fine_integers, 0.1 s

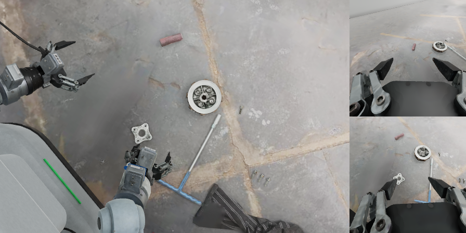R 287 -95 184, 49 25 -84, 54 -84 7, 84. L 307 216 237, 82 -11 -57, -15 -99 -2, 101. Camera 347 -111 1309, 4 4 -100, 76 -65 0
28660,-9540,18425,-27949,-8553,-8542,8440,30696,21608,23745,27248,-2222,14349,10140

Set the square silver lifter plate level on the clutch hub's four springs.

28181,-8328,14690,-28035,-12118,-5682,7654,30696,21608,23745,27248,-2222,14349,10140
